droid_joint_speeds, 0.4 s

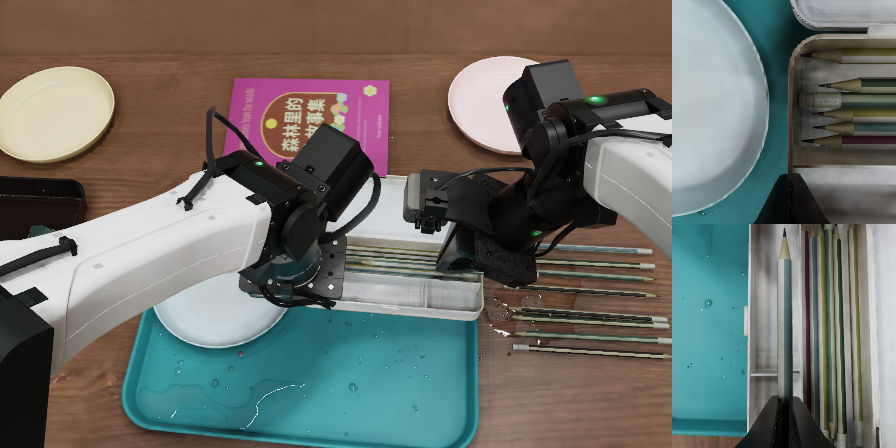R joints 12 100 74 -58 -29 -72, 311 -96 141, -2 49 -87, 100 -6 -5, 6. L joints -35 103 70 -47 -8 -31, 312 61 91, 23 1 -97, -6 -100 -2, 2. Camera 1 -14 729, 52 5 -85, 4 -100 -4

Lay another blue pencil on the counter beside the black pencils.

[0.00, 0.00, 0.00, 0.00, 0.00, 0.00, 0.98, 0.00, 0.00, 0.00, 0.00, 0.00, 0.00, 1.00]
